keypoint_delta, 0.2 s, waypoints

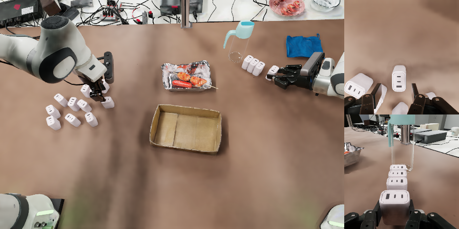R 407 736 578, -66 44 61, 68 0 73, 44. L -327 692 465, 0 100 0, 16 0 -99, 54. Camera 782, -5 89 46, 100 5 0

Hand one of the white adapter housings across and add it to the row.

R500500500528500530474500472 L500499500499500504501500495
